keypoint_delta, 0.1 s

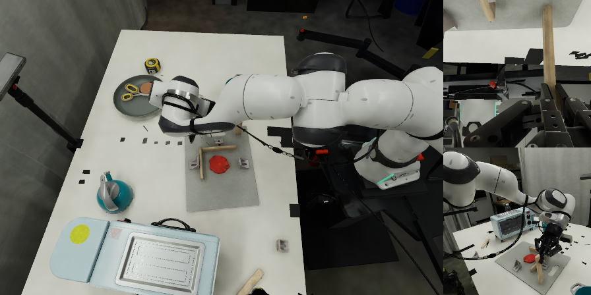R 60 811 568, 84 54 8, -9 0 100, 10. Camera 930, 0 88 48, 100 0 0

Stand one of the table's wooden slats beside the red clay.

R501489500499500510501500490
